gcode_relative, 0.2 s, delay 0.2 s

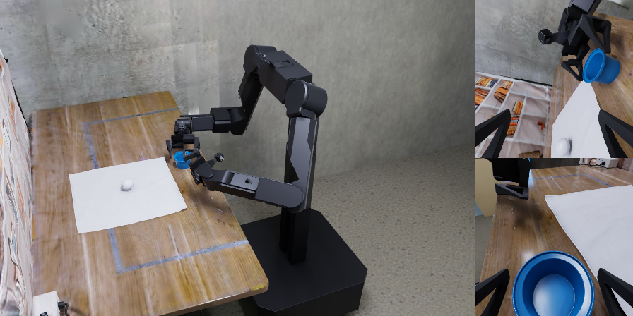R 512 -120 53, 32 88 -36, 94 -34 -1, 98. L 523 29 129, 19 -98 -3, -31 -3 -95, 99. Base. Camera 950 1600 1243, -31 -77 -56, -93 37 0

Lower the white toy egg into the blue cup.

T1 G91 G1 X16.7 Y-7.2 Z19.2 A-4.6 B1.5 C-4.5 S99.9
T2 G91 G1 X-8.2 Y-14.7 Z-10.2 A-1.3 B14.0 C1.6 S99.6
